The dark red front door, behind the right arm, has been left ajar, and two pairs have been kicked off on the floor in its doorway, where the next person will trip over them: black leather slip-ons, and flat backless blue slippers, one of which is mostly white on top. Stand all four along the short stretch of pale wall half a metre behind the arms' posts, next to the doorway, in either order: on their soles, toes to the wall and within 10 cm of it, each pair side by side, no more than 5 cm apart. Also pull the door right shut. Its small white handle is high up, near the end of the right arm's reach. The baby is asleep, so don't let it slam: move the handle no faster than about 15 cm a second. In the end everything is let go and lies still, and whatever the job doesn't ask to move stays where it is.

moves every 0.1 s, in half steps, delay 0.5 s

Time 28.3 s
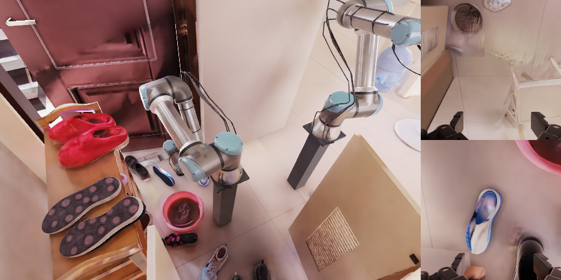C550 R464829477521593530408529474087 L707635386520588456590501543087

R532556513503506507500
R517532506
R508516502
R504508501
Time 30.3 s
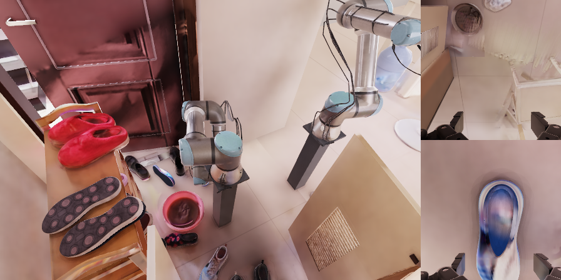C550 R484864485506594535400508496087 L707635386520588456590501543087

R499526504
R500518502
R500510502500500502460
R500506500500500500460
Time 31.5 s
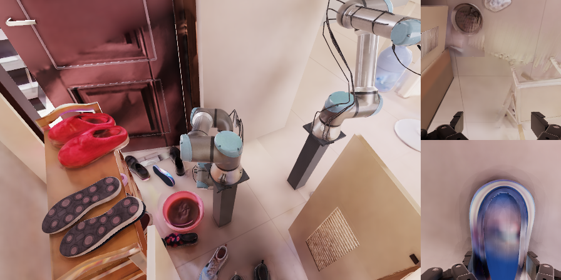C550 R485877487499594534400500496069 L707635386520588456590501543087

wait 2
R504494501500498500490
R506488499500496500490
R518480502500484500490
R527472506500474500490
R540466513500462500490
R548464515502454500490
R540470515502462500490
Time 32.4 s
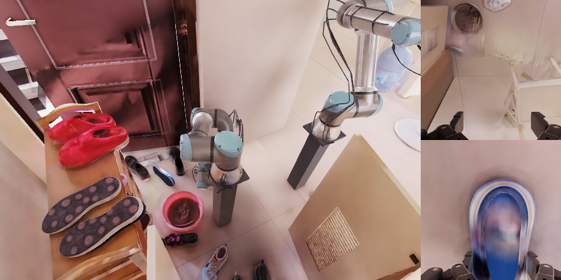C550 R485877486499594534400500496069 L707635386520588456590501543087

R528478512502472500490
R516486510502484500490
R509492506502492500490
R505496505
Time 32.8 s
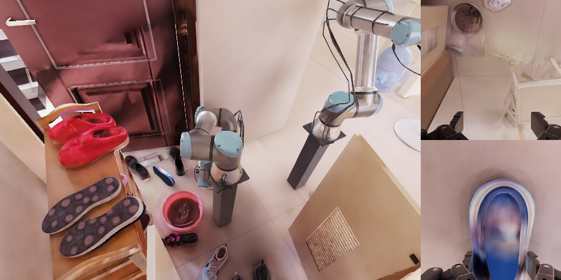C550 R489874486495594533401500484069 L707635386520588456590501543087

R503496505
R501498504
R501498504
hold
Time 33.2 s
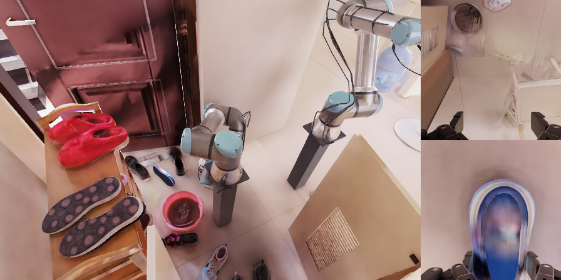C550 R492872487491594533404500473069 L707635386520588456590501543087

hold
hold
hold
R526496504497488497490
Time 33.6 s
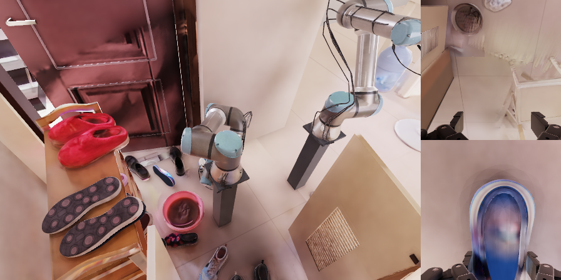C550 R492871487490594533404500472069 L707635386520588456590501543087

R553490510493476496490
R593484513491468496490
R624478515492464498490
R646480518496470499490
R657484521502476502490
R649500521503486503490
R637516520505492503490
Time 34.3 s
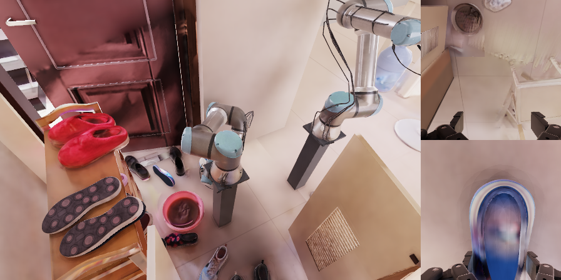C550 R496871489490594531406501467069 L707635386520588456590501543087

R605530515505496503490
R577542511
R548544507
R524544501
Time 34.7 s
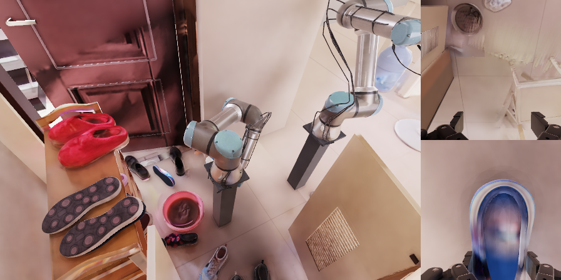C550 R514868491486595528410500456069 L707635386520588456590501543087

R511534498
R504524499
R500514498
R498508498
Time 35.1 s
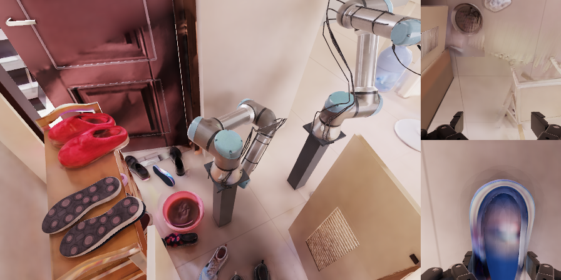C550 R526872494485594530411500455069 L707635386520588456590501543087

R498504498
R497504497
R497502497
R498502498
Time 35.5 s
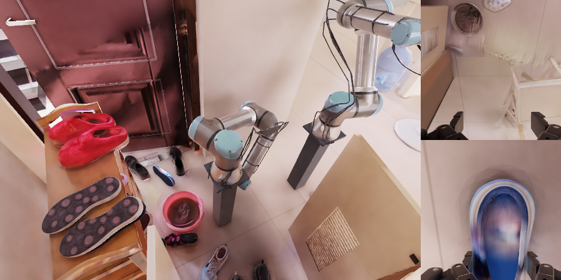C550 R528875494485594531411500455069 L707635386520588456590501543087

hold
hold
hold
hold
R500498500500500500519
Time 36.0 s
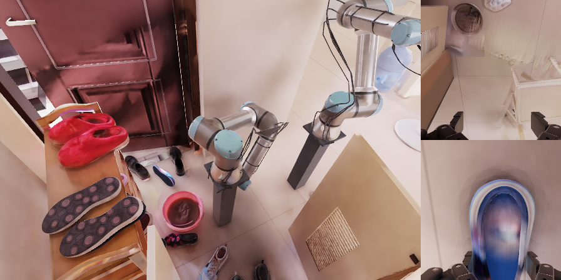C550 R527876494485594530411500455069 L707635386520588456590501543087

R500498500500500500519
R500468500500500500519
R500438500500500500519
R502392498500500500517
R505358497
R491326496496498499500
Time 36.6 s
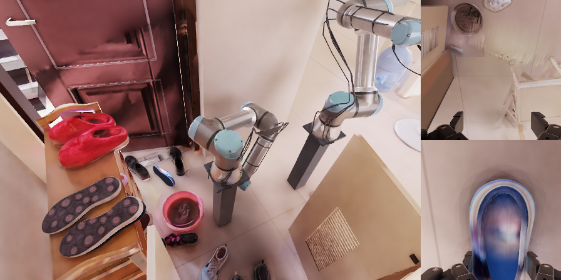C550 R527876494484594530411500455069 L707635386520588456590501543087

R479306495490494500500
R451296497482490500500
R429294496473486500500
R406298497467484501500
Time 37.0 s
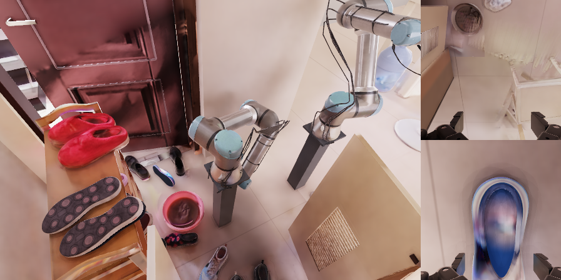C550 R527868493484594530411500455087 L707635386520588456590501543087

R390304496463482500500
R372312494459480499500
R358320493459478499500
R337344486459478499500
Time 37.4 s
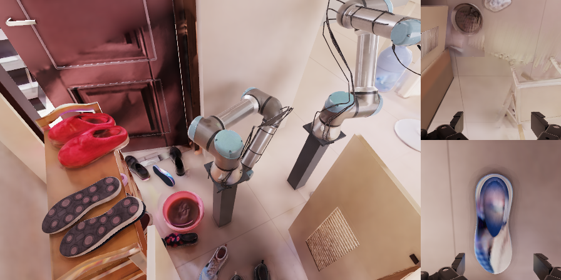C550 R524845493483595525412497452087 L707635386520588456590501543087

R321366483460476497500
R305414475464478496500
R294456470468478495500
R292506468473480492500
